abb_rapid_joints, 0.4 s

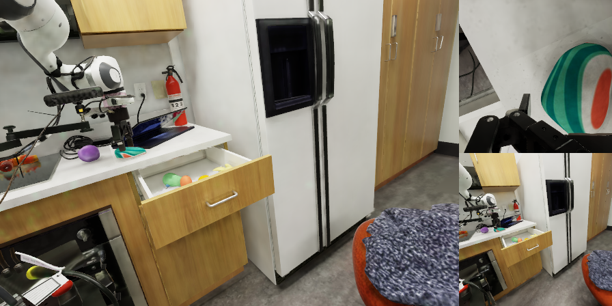R joints 39 34 9 -89 -7 117 88, 462 485 180, -7 -7 -100, 60 79 -10, 87. Camera 186 -446 389, 62 72 -32, 71 -69 -15
MoveAbsJ [38.8,34.4,9.3,-89.2,-6.7,117.3,88.1], vmax, fine, tool0;
g_MoveTo 87.4;

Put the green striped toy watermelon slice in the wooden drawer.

MoveAbsJ [39.2,36.6,9.0,-88.7,-7.2,119.4,88.8], vmax, fine, tool0;
g_MoveTo 87.3;
